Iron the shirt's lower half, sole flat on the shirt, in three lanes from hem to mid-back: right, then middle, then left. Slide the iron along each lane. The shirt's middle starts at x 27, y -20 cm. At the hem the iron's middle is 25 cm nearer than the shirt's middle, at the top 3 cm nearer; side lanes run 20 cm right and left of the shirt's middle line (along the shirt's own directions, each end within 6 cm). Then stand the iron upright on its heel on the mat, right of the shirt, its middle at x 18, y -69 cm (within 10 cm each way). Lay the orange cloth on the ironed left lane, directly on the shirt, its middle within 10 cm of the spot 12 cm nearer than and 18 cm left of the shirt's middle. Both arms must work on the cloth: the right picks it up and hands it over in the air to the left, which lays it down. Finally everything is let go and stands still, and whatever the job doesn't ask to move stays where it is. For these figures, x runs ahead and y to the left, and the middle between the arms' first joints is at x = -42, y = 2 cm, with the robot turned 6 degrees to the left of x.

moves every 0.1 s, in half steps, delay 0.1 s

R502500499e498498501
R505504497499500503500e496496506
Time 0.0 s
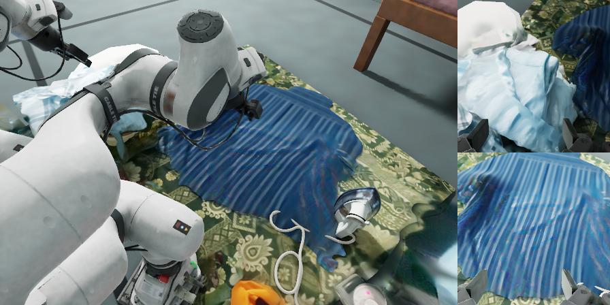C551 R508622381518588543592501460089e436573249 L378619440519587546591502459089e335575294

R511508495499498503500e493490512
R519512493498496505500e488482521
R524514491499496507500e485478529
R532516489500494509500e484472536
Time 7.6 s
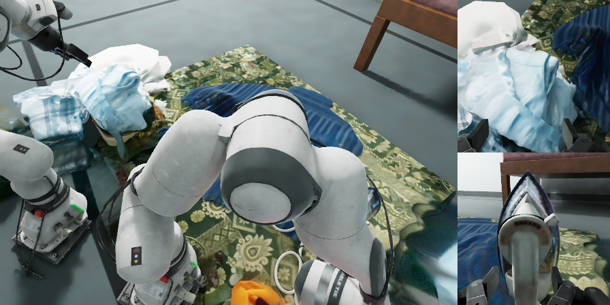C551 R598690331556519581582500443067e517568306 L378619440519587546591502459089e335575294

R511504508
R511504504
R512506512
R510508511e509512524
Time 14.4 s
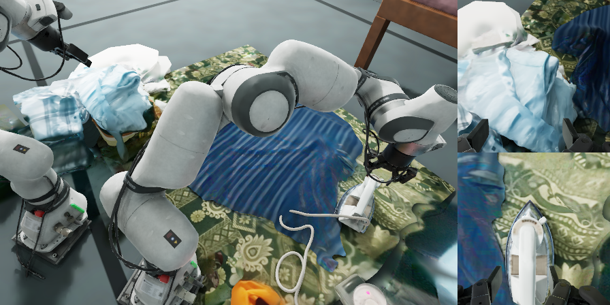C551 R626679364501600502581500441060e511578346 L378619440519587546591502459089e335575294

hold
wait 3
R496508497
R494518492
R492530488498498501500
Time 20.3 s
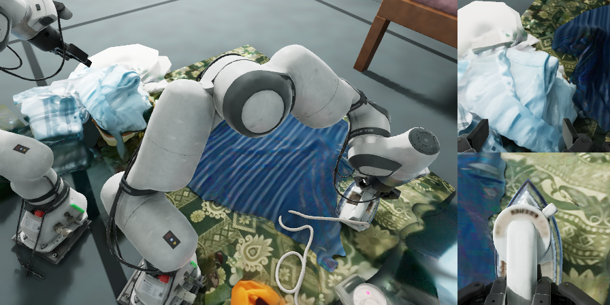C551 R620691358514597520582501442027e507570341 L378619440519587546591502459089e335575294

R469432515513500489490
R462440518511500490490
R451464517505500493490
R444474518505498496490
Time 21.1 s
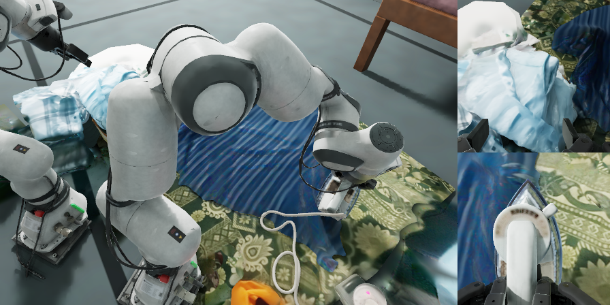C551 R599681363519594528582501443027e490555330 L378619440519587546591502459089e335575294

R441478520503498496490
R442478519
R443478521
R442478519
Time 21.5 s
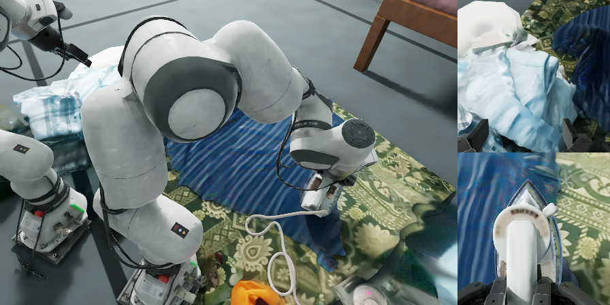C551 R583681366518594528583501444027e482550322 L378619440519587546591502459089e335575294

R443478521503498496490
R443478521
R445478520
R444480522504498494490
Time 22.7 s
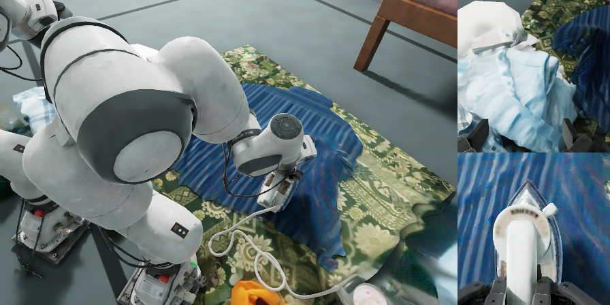C551 R547688371515596525585501447027e470545308 L378619440519587546591502459089e335575294

R511514510
R512510512498500501490
R511508510496500502490
R511512508
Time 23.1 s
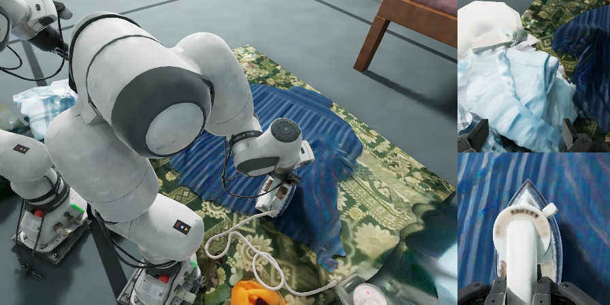C551 R548694371513597521585501447027e474547316 L378619440519587546591502459089e335575294

R508514507493500503490
R504516503488500508490
R503516501488500508490
R501516497487500506490
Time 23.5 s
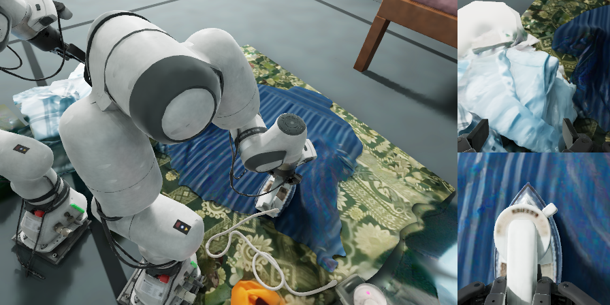C551 R549696373510598516585500447027e476548321 L378619440519587546591502459089e335575294

R497516495488500508490
R498514496488500508490
R500512500488500508490
R502508504486500507490
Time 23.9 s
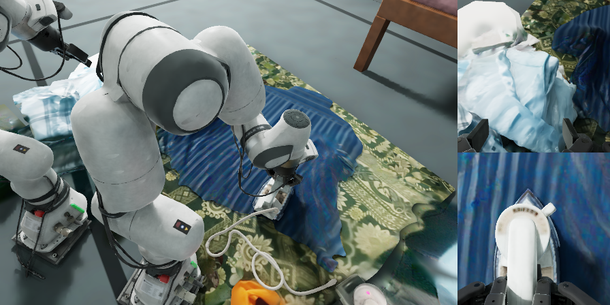C551 R549699372505600508584500446027e479549325 L378619440519587546591502459089e335575294

R502506504486500509490
R503508505489498505490
R503508505
R503506507
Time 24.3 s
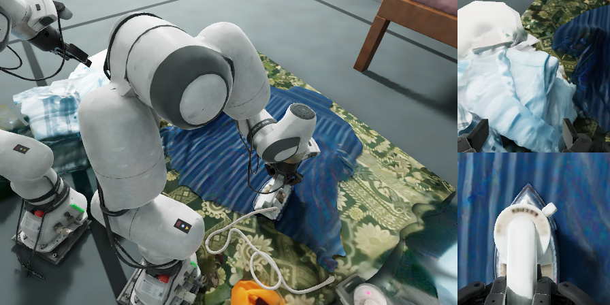C551 R549700372499600500585501447027e480550328 L378619440519587546591502459089e335575294

R503506507
R503506507
R505506506
R505506506
R503506507
R503506507
R503506505
R503506505
R503506505
R503506505
R503506505
R510502517503500496490
R517498527505500496490
R529494546508500494490
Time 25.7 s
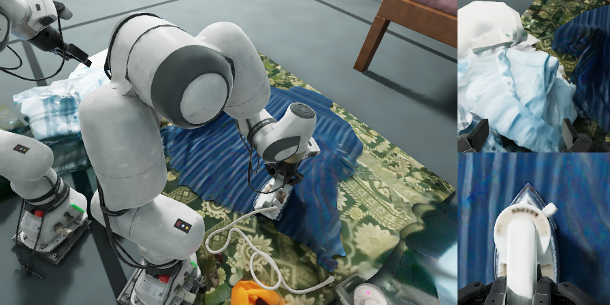C551 R549700373499600500584501447027e480551329 L378619440519587546591502459089e335575294

R533492555509500491490
R537492558507500492490
R537490558506500495490
R538488561507500497490
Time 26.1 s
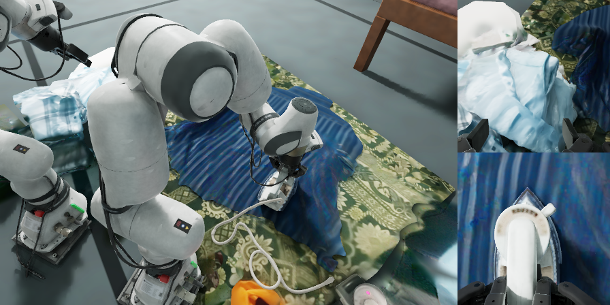C551 R556699383503600505584500446027e482553335 L378619440519587546591502459089e335575294

R539488563505500497490
R538488561
R539488563
R540488565
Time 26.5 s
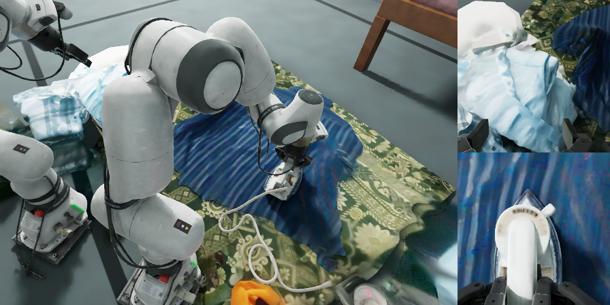C551 R562699392504600506584500446027e484557341 L378619440519587546591502459089e335575294

R539488563
R541488562
R541488562
R538488561
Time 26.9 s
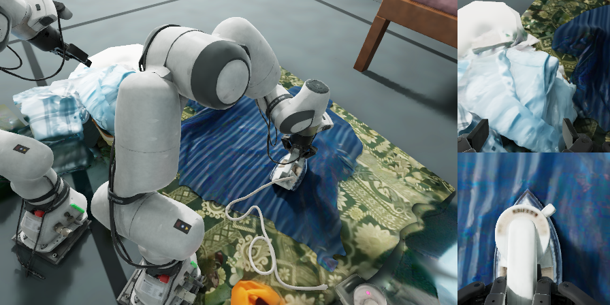C551 R569699404504600506584500447027e487562348 L378619440519587546591502459089e335575294

R535486559504500498490
R531480552
R529476546505500497490
R526470541507500497490
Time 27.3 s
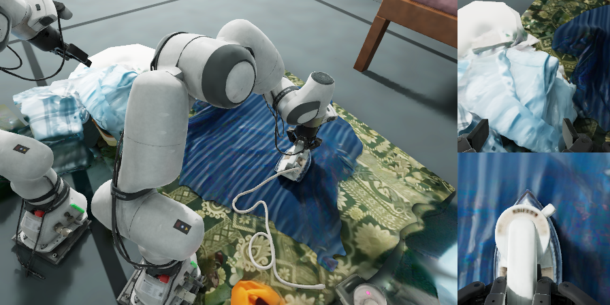C551 R575699414505600507585500447027e490567353 L378619440519587546591502459089e335575294

R522466536507500497490
R516462524509500496490
R510462517511500495490e500482478
R502458504514500491490
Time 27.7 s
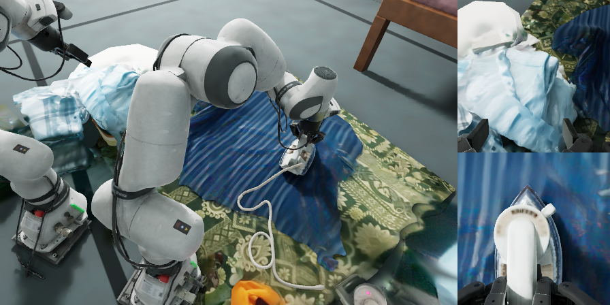C551 R578696418507599511584500446027e490568353 L378619440519587546591502459089e335575294

R496452495515498490490
R484448485515498490490
R479446484516500492490
R468448480514500491490
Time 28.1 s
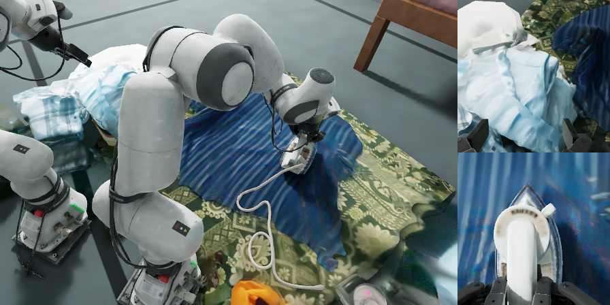C551 R576690415512597519585500447027e488562346 L378619440519587546591502459089e335575294

R460448477512500492490
R448460483508500494490
R444466489506500495490
R443476496
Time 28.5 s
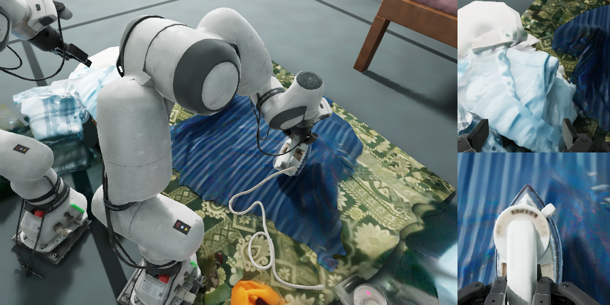C551 R566685410515596524585500447027e481554337 L378619440519587546591502459089e335575294

R441478497
R440480495
R440478495
R441478497
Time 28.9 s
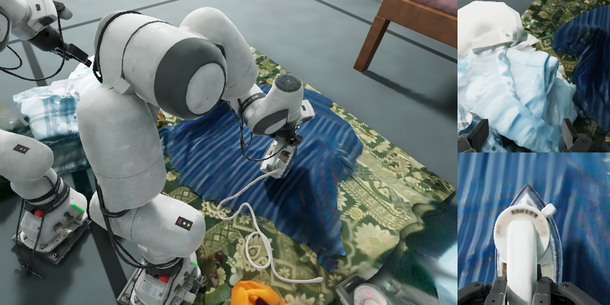C551 R552685407515596524584500446027e476550330 L378619440519587546591502459089e335575294

R440478500504500498490
R440480500
R442480499
R442480499
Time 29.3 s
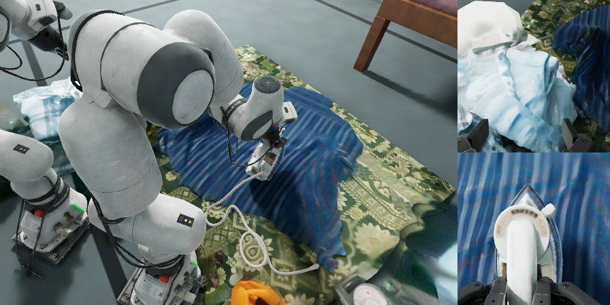C551 R537685404515596523584500446027e472547322 L378619440519587546591502459089e335575294

R439480498
R438480501
R440480500
R440480500
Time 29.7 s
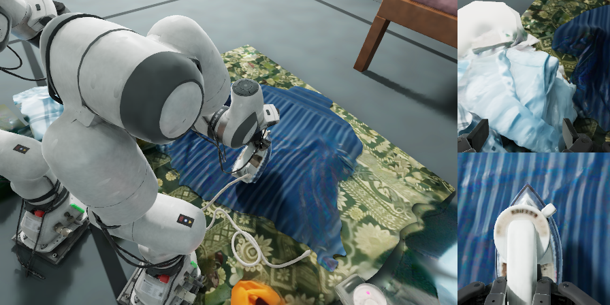C551 R524685402515596523584500446027e469546315 L378619440519587546591502459089e335575294

R440482500504500498490
R443486501
R449488500
R467502500
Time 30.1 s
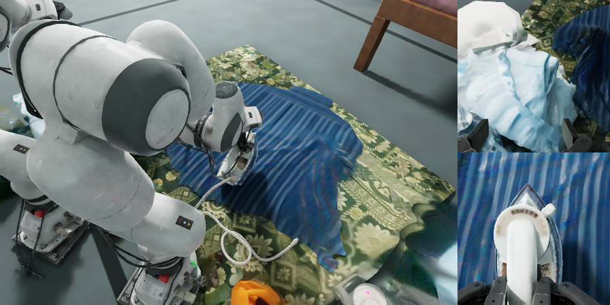C551 R509686399514596522584500446027e465545311 L378619440519587546591502459089e335575294

R480516501504500498490
R498528505500500500490
R503526510498498501490
R505508515
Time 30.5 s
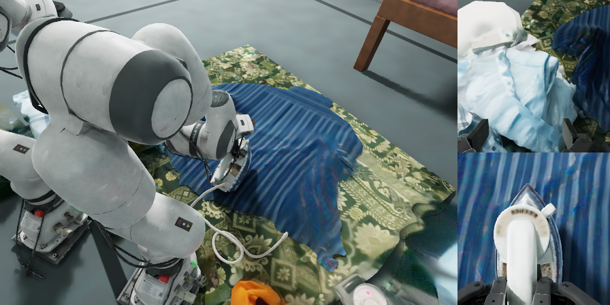C551 R506694397513597520584500446027e466545315 L378619440519587546591502459089e335575294

R503504516497500504490
R502510513492500506490
R502510513492500506490
R499510507492500506490
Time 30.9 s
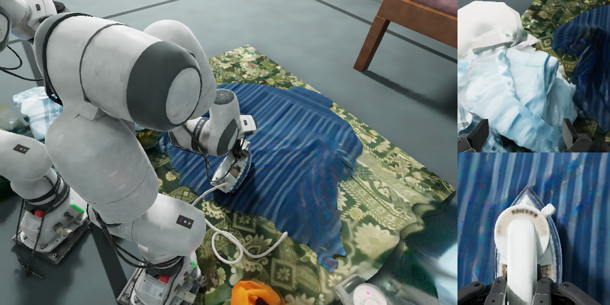C551 R507696398510598516584500446027e468546320 L378619440519587546591502459089e335575294

R496508502490498507490
R495510504488498508490
R498512505488500508490
R500510504486500509490
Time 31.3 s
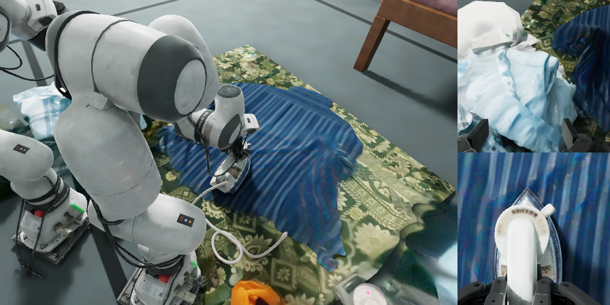C551 R507699399505600508584500446027e469547325 L378619440519587546591502459089e335575294

R497508504486500509490
R497506504488500508490
R497506504495500503490
R497506504
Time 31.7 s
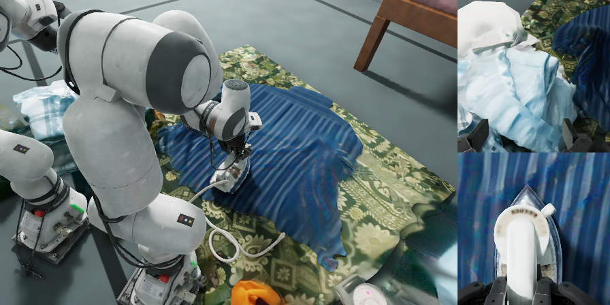C551 R507699399499600500584500446027e470548328 L378619440519587546591502459089e335575294

R497506504
R497504504
R497504504
R499504503
R499504503
R499504503
R499504503
R499504503
R499504503
R499504503
R499504503
R504500513504498498490
R512498525505498496490
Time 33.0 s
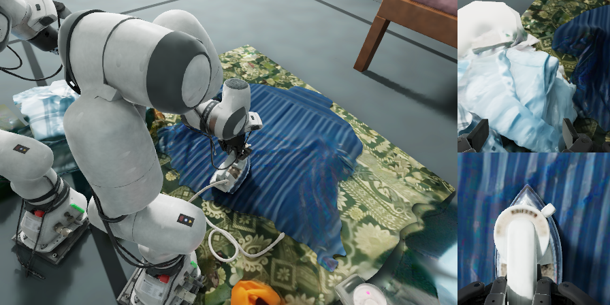C551 R507700399500600500584500446027e470549329 L378619440519587546591502459089e335575294

R523492544508500494490
R532490558510500493490
R536490561510500493490
R535488559509500496490
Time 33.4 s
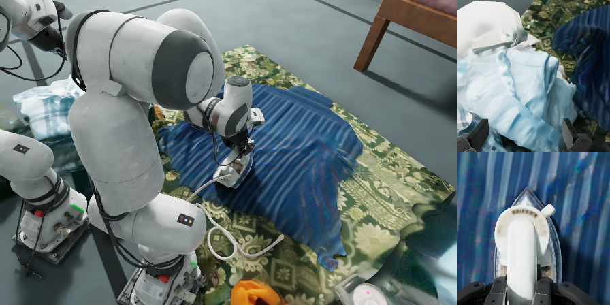C551 R512699407503600504585500447027e471550333 L378619440519587546591502459089e335575294

R536488561507500497490
R537486564505500497490
R536486565
R536486565
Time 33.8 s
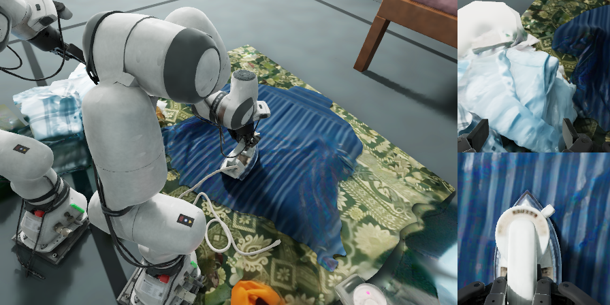C551 R518699416504600506584499446028e473553339 L378619440519587546591502459089e335575294

R536486565
R537486564
R536486565
R536486565
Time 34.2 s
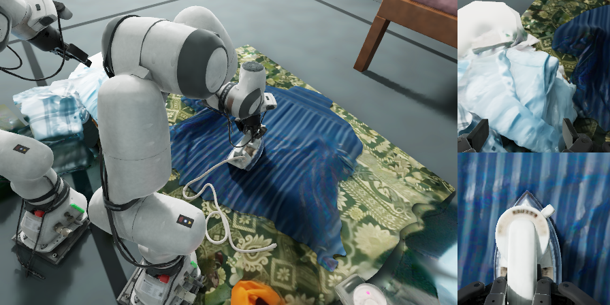C551 R526699429505600506584499446028e476558347 L378619440519587546591502459089e335575294

R535486563
R533484560
R530478552505498497490
R527474547505498497490
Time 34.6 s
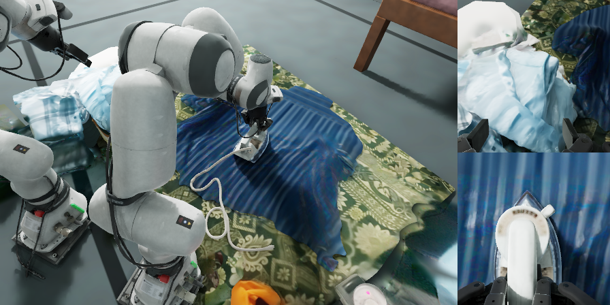C551 R532699438505600506584499446028e479562353 L378619440519587546591502459089e335575294

R522468541507500497490
R520466537506500499490
R510462526509500496490
R507460519509500496490
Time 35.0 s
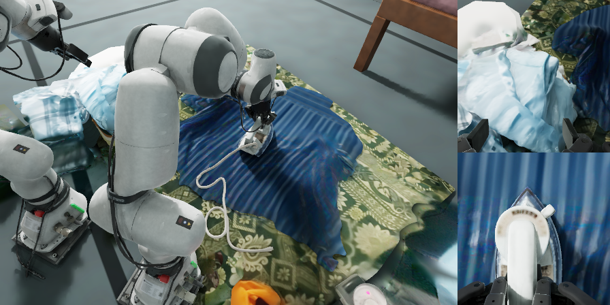C551 R536696444506599509585500447028e479564354 L378619440519587546591502459089e335575294

R498456505512500492490
R496450495515500490490
R486446485517500490490
R477446480515500490490
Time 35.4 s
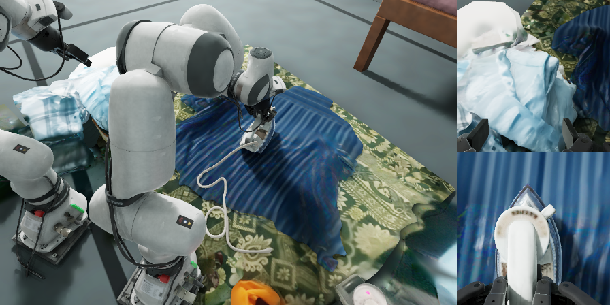C551 R535691444511598517584500447028e477560350 L378619440519587546591502459089e335575294

R465448477514500491490
R457448481513500494490
R448458483509500496490
R446466488507500497490
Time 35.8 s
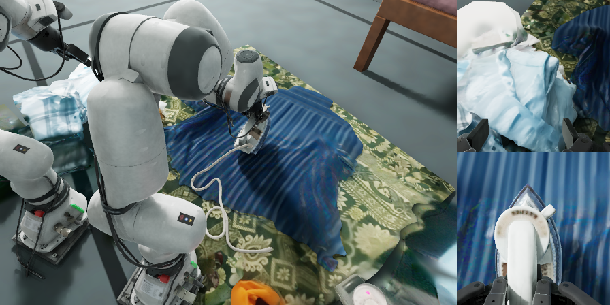C551 R527685437515596523584500446028e472554341 L378619440519587546591502459089e335575294

R441474497505500497490
R437478499
R437478499
R437478499
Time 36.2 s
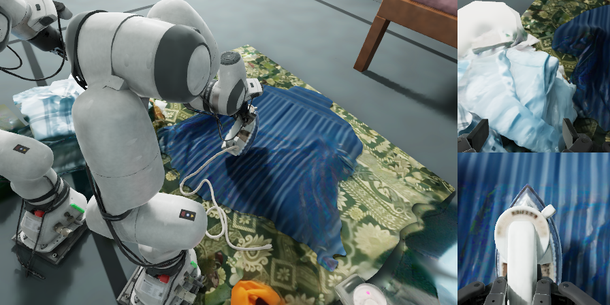C551 R514684434515596523584500446028e469550335 L378619440519587546591502459089e335575294

R439478498
R437480499
R436478500
R436480500
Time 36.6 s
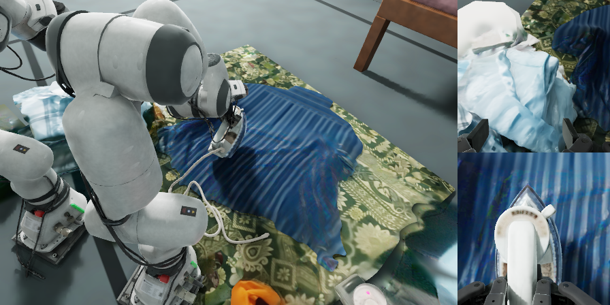C551 R498684431515596523584499446028e465548330 L378619440519587546591502459089e335575294

R436480500
R438480501
R436478500
R436478500
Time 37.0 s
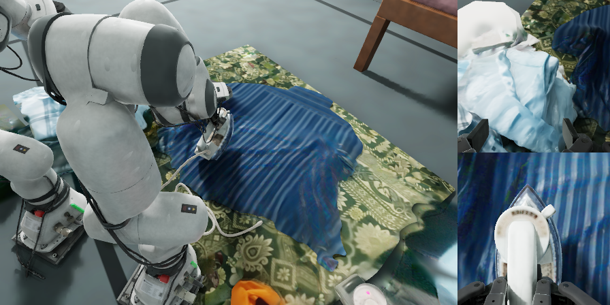C551 R486685429515596523584500446028e464547327 L378619440519587546591502459089e335575294

R435480498
R436480500502498499490
R438484501
R443486501
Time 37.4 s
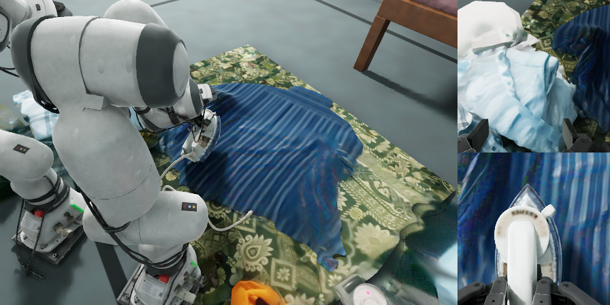C551 R472685427515596523585499447028e461547324 L378619440519587546591502459089e335575294

R461502501
R476516500503500501490
R491528504501500502490
R495526509500500504490
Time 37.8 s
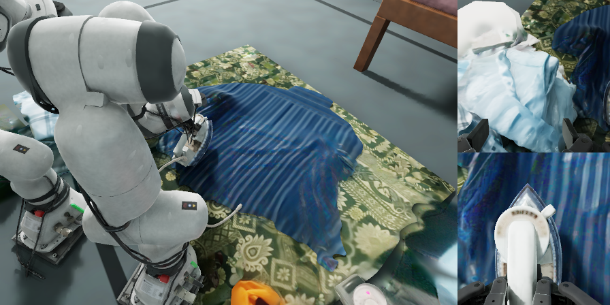C551 R465690424515597521585499447028e460547326 L378619440519587546591502459089e335575294

R497506512
R497502512496500506490
R494510512490498507490
R494510512492498506490
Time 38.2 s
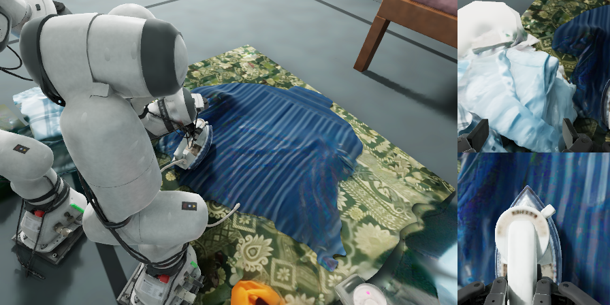C551 R465695425511598516584500446028e460549332 L378619440519587546591502459089e335575294

R493510508492500506490
R492508502491500509490
R492510502488500508490
R493510503486500509490
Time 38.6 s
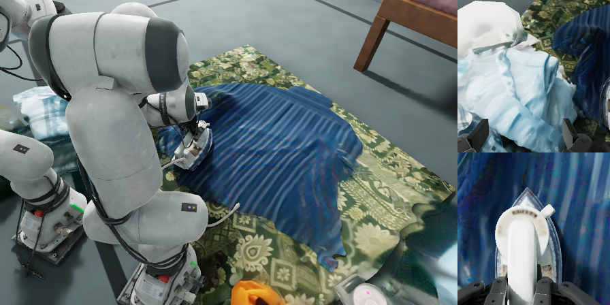C551 R465697426507599511584500446028e460550336 L378619440519587546591502459089e335575294

R495510503485498510490
R495508503487498511490
R495506504490500507490
R495504503
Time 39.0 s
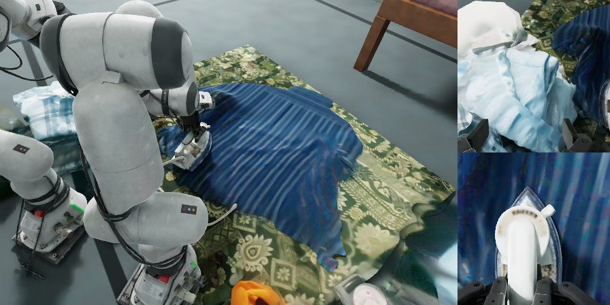C551 R465699426501600501584500446028e461552340 L378619440519587546591502459089e335575294

R495504503
R495504504
R495504504
R495504504
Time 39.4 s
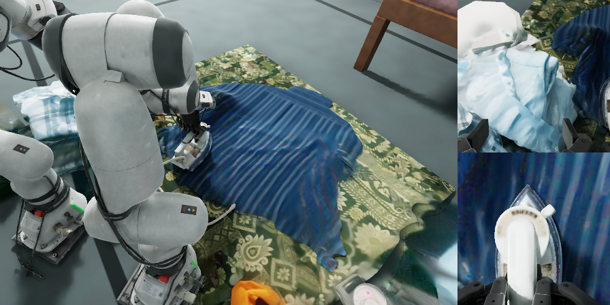C551 R465699426500600499584499446028e461552341 L378619440519587546591502459089e335575294

R495502504
R495502504
R495502504
R495502504
R495502504
R495502504
R495502504
R495502504
R502500514504500498490
R510496526507500497490
R521492543509500496490
R531490556511500495490
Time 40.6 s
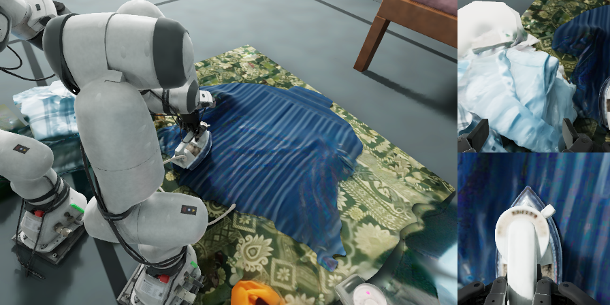C551 R466699429501600502584500446028e461553342 L378619440519587546591502459089e335575294

R538490557509500496490
R538488557507498497490
R538488557505498496490
R537488560505500496490
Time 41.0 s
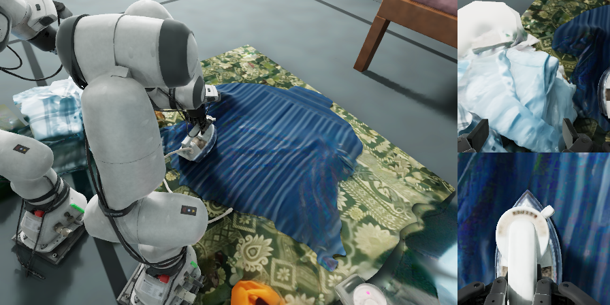C551 R472698438503600506585500447028e462555346 L378619440519587546591502459089e335575294

R539488559
R540488561
R541486562
R538486561
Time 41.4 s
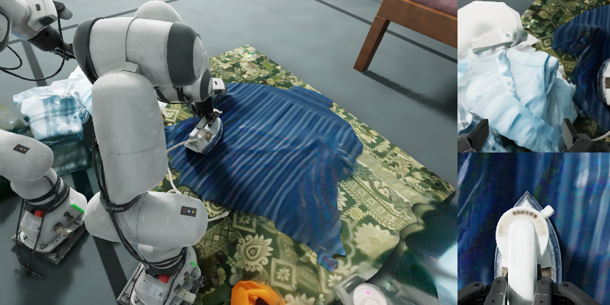C551 R479698449505600507584500447028e464559353 L378619440519587546591502459089e335575294

R537486560
R539486559
R539486559
R536484556
